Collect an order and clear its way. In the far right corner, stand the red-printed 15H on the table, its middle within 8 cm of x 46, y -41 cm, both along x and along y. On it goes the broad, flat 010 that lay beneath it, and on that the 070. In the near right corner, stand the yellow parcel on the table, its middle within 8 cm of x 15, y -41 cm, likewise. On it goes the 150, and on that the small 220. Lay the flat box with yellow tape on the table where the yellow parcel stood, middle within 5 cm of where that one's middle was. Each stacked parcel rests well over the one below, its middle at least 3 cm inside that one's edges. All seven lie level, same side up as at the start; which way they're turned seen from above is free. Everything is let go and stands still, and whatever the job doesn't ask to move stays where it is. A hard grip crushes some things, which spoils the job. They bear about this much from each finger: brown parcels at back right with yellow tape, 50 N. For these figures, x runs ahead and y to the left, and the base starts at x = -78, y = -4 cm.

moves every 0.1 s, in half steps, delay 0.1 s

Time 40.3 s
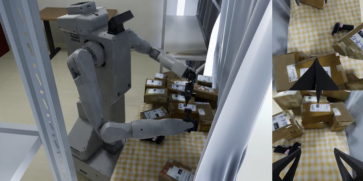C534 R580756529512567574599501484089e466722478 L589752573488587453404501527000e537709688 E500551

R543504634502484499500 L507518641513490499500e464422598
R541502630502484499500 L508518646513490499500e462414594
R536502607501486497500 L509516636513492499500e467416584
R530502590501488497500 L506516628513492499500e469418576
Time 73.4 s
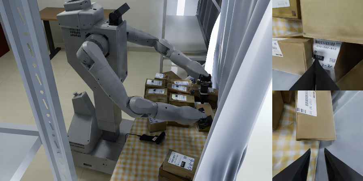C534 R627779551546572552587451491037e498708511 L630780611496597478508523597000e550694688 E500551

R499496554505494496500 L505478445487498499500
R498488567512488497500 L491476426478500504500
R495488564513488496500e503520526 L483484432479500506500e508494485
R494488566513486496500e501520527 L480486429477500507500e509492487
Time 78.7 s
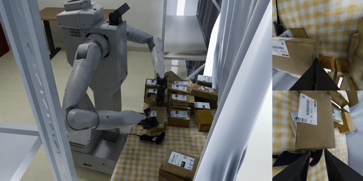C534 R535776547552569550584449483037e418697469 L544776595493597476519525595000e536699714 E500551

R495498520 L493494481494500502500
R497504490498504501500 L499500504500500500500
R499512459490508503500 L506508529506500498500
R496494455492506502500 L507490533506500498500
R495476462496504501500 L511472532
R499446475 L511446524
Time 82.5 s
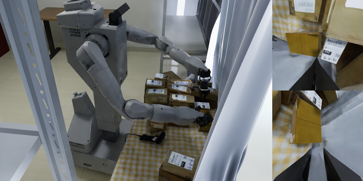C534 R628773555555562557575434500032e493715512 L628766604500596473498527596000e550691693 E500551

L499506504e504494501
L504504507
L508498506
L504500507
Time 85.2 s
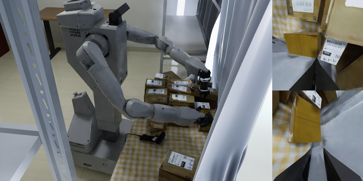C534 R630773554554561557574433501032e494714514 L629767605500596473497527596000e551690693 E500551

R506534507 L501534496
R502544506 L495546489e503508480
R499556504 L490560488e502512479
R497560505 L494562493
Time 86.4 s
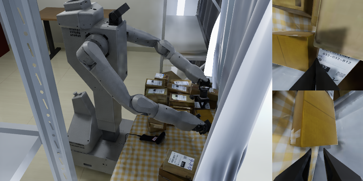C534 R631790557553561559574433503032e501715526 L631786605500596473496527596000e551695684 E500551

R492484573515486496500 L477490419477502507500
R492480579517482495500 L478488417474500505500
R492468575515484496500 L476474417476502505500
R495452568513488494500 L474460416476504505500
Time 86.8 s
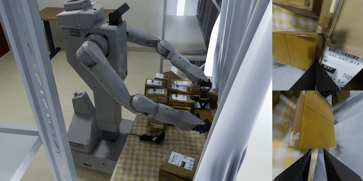C534 R630789560552559562574433502032e501715527 L631785603499595469494530595000e551694683 E500551

R492430560511488495500 L468434411474504503500
R488422547509490495500 L467412406470504502500e512472519
R488414539511492495500 L469396401468504503500e514466521
R490410538512494492500 L476388401469506501500
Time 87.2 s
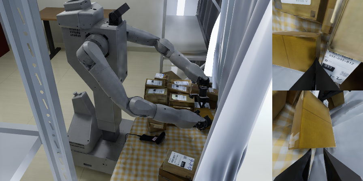C534 R628780559549559564574433505032e497715520 L628780602498594467493533594000e551692688 E500551

R492426544511494495500 L475406407473506501500
R491446548509492495500 L473426414474504503500
R493468556510492497500 L475450420476504503500
R496478559510492497500 L476462424478504502500
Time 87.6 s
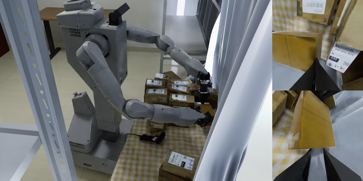C534 R627770556551558564573432504032e493714513 L627769598498593463494537593000e552688692 E500551

R497484561510492497500 L479466425480504504500
R497484561510492497500 L481468426480504504500
R497484561509492495500 L481468426480506502500
R499484561509492495500 L481468426480504502500
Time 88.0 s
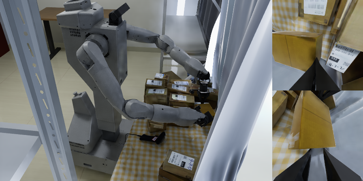C534 R627770555551558564573432504032e493714512 L626769598498593462494537593000e552688692 E500551

R499484563512492497500 L481468426480504502500
R497484563510492497500 L481468426480506504500
R497484563510492497500 L481468426480506504500
R497484563509492495500 L481468426480504504500
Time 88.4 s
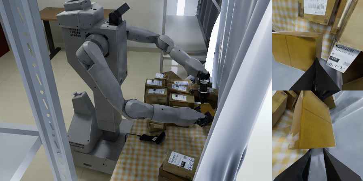C534 R627770555551558564573432503032e493714512 L626768598498593462494538593000e552688692 E500551

R499484561509492495500 L481470426480504502500
R499484561510492497500 L480470424480504502500
R490476553512492497500 L474462418480506502500
R482470547512492497500 L470454411478506502500
R470456532513492496500 L456438398478508502500
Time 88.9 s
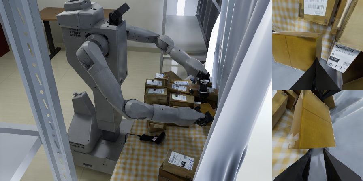C534 R626769555551558564573432503032e492714511 L626768598498593462494537593000e552687693 E500551

R460448520515494496500 L448428390476508503500
R445436503515496496500 L433416376476512503500
R433432490513498496500 L421410369476514505500
R417434480513498496500 L407412362478516504500
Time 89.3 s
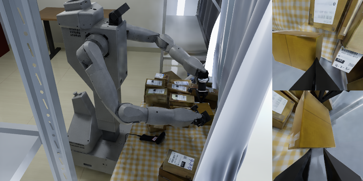C534 R618761548551556565573432501032e483714501 L620760590497592461497539592000e553686693 E500551

R414440477513500496500 L398416361478516504500
R439462499512498499500 L422438387480514504500
R435468498510500499500 L416446387480514504500
R423466493510500497500 L406446383483514505500
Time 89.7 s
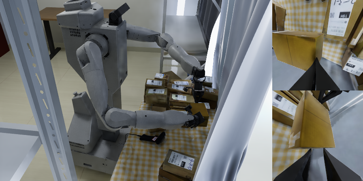C534 R605753535554555564573432497032e467711488 L608752578495591460502540591000e554684692 E500551

R437466506512498497500 L421452398483514505500
R431476493510502497500 L412454390483514505500
R419476492510502497500 L399458387485514504500
R433478505510498497500e433496476 L413462402483514505500
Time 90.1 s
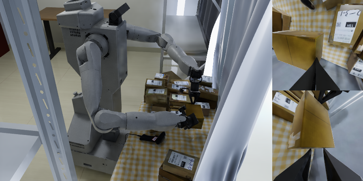C534 R593749527557554562573432493032e454708479 L598748569494592461506540591000e555683688 E500551

R426486494510500499500e428490475 L404466397483516505500
R415490495510502497500 L395472397485514504500
R431490507510500499500 L412474411485512504500
R428494496508502500500 L403474403483514507500
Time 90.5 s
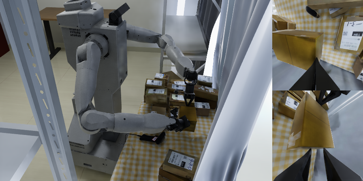C534 R579747518560554560572432489032e439702473 L587746560491592461511540591000e556684684 E500551

R419490494510502497500 L396474399485514504500
R433490507510500497500 L412474413485512504500e497524455
R429492500508500500500 L401476410485516506500e496526449
R422488497510500497500 L398478406485514506500
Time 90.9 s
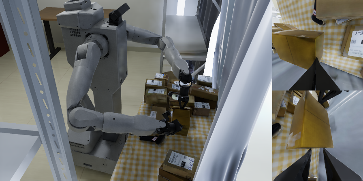C534 R567747510563554556572432486032e426694467 L576745552490591461516540590000e556686678 E500551

R438488508512498497500 L414476419485512506500
R434492500510498497500 L404478413485514506500
R427490498509498495500 L397480409487514506500
R438488508509498495500 L413480421487512506500
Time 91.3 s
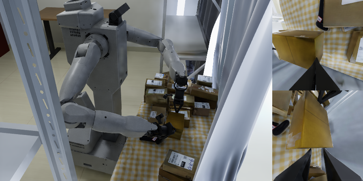C534 R555747503565554553571432482032e416683463 L566746544488591461520540589000e555689672 E500551

R433496498508498498500 L403482416485514506500
R427498498510500497500 L399486408485512504500
R444496508512498497500 L413486423487510506500
R440504501510498499500 L402490418488514508500
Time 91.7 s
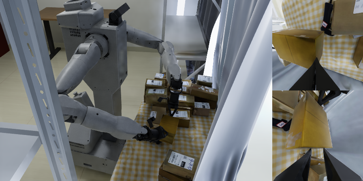C534 R542748495568554550570432479032e408669460 L556747535487592462524540588000e555691665 E500551

R429508498512498497500 L398494413485514506500
R414512483512502497500 L385502396485514506500e475538420
R410522478508502500500 L375508392486514508500e468542411
R410532476508502500500 L373516391486514508500
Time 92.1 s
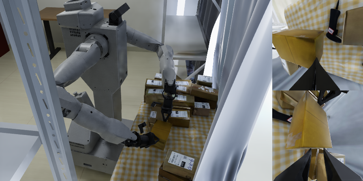C534 R528752486570553547569432474032e404656458 L544751526485592463529540587000e552694655 E500551

R412538475510502499500 L373520391486516508500
R415546472510502499500 L372526387486516508500
R416552470510504499500 L368532386486516510500
R419562473510504499500 L368538388484514511500e429554406
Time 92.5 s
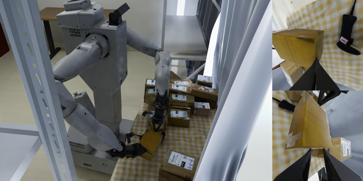C534 R510762474573554543568433469032e402648458 L529761512483592464535539585000e545701640 E500551

R422568475510504497500 L369542390484514511500e420560409
R435574483510502497500 L376548400487512512500
R446578495512502499500 L383548411487512512500
R472570510512500497500 L406538427487510512500
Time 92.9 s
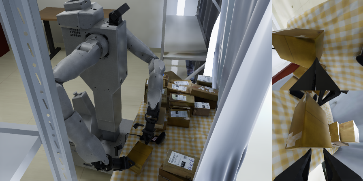C534 R493776462574555539567434466032e400652459 L514776499480592465540540583000e534709626 E500551

R490562522511500495500 L424526437487508512500e437542460
R506542534511498495500 L438508449486506510500e445542474
R510528541511496495500 L440500457487502512500
R505518532506496498500 L456498477492502509500
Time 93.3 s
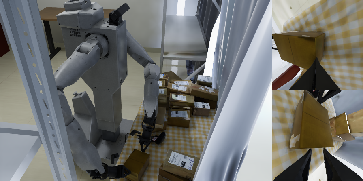C534 R489787457576554536565434463032e399662460 L510785495479591465542540581000e525715621 E500551

R499520517499500502500 L474500489497504503500
R499520519 L471498487
R500516523 L471496487497504503500e484514494
R500512523 L473494485495502504500e484516496
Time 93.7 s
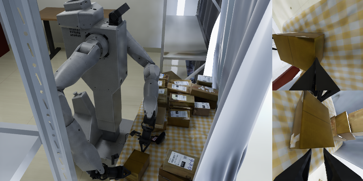C534 R489788457576555535565433464032e399663461 L510786495479591465542540581000e525716621 E500551

R500512521 L469496486495502504500
R500512521 L471494485495502506500
R500512521 L471494485495502506500
R500512521 L471494485495502506500
R500512521 L471494485495502506500
R490518495495502506500 L491504507500502500500
R484524465488506508500 L513512530505502494500
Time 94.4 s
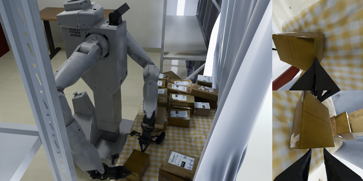C534 R489788457576555535565433464032e399662461 L510786495480592466542540582000e524717621 E500551

R483502461489506505500 L516494533505502496500
R486476465494504502500 L521476529e513508530
R489444476 L518438512e515502523
R496420487 L502418501
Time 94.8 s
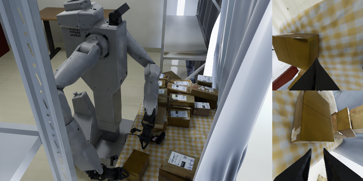C534 R487787453575558531566434465032e399658460 L512782500481593468543537582000e527716625 E500551

R513406525499498502500 L503410530498500501500
R527402551499496504500 L515404560499496498500
R542430590500494506500 L542430602501492498500
R557452604498492507500 L556468623505490496500
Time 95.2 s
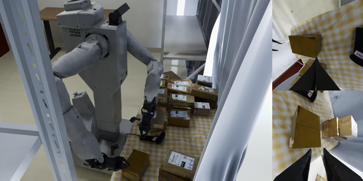C534 R490769460573560533568435466032e401641459 L511763507481593467543538582000e532714633 E500551

R540480574499496504500 L544492595505492496500
R539488576501496504500 L535496594504492499500
R521500538 L518492561
R538490574501496504500 L520486576502496499500
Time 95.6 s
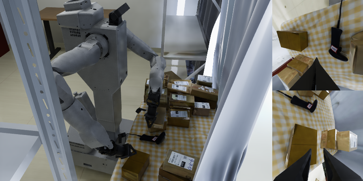C534 R498764476569562536572438469032e402637459 L521761526485594470539533586000e539713651 E500551

R528494548 L520494561
R543496577501496504500 L532500582504492499500
R529504550 L522502562502494499500
R541504578501496504500 L530504583502492499500
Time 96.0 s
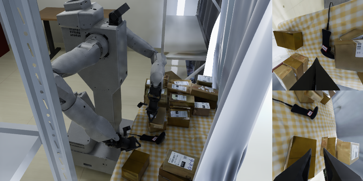C534 R504762488566564538575440471032e402640458 L525759539487595471536531588000e541712663 E500551

R528504552 L520504563
R542500573501498504500 L525504580502494499500
R527504550 L520504563
R543502577501496504500 L528504582504494499500
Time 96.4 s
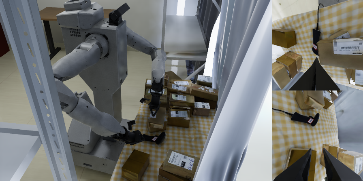C534 R510762500563566540577443473032e402647458 L530759553488595472533530589000e542710676 E500551

R530504552 L520504563
R543500569501498502500 L523504579504494499500
R530502554 L518504563e486500560
R538502568499498502500 L526506582502494499500e481494578
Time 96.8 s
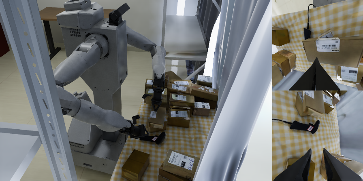C534 R516762512560568542580445475032e403657459 L534759566490596474530527591000e541708689 E500551

R531504558499498502500 L516508564
R540500567501498504500 L524508585504494499500
R530502554 L517506558504496499500
R539498564501498502500e509592523 L524502574504494499500
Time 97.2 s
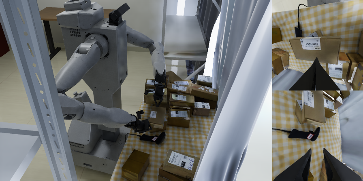C534 R522762524557570543582448477032e405670461 L539760581492597476527525593000e538705702 E500551

R530502554e507580523 L517502551
R530508562501498504500e514588527 L517502558500496500500
R523516579503496510500 L519506567502496499500
R528506563 L517506560
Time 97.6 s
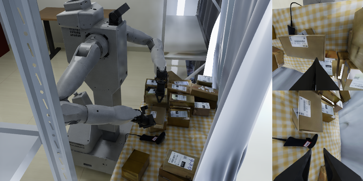C534 R528762535553572544584450480032e408683465 L543760592493597477524524594000e536701712 E500551

R531494541502500499500 L514504548502496499500
R515500515 L506502519
R507504502 L496502501
R501508496 L494502495
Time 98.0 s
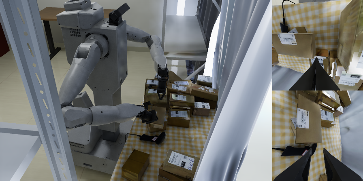C534 R533760543553571547584450480032e411693468 L546760601494598479522522595000e533698719 E500551

R499508496 L495502495
R498508494 L495502495
R499508496 L495502497
R499506498 L497502497
R499506498
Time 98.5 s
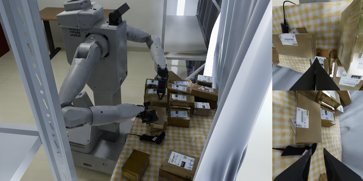C534 R533761543553571546584450480032e411693468 L546760600494597479522522595000e533698720 E500551

R499504498
R499504498
R500504500
hold
R500504500
hold
R500504500
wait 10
R498520501 L498522494
R499538502499498498500 L495540489502498499500
R501564502 L490566486
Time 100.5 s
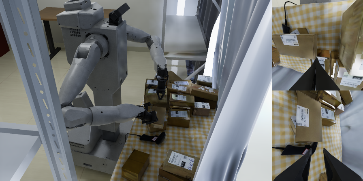C534 R533763542553572545585450480032e411694468 L545761599494597478522523595000e533699719 E500551

R499578511502494499500 L488586489502496501500
R499568511 L493578498
R502550508 L496562501
R504524522 L500532492
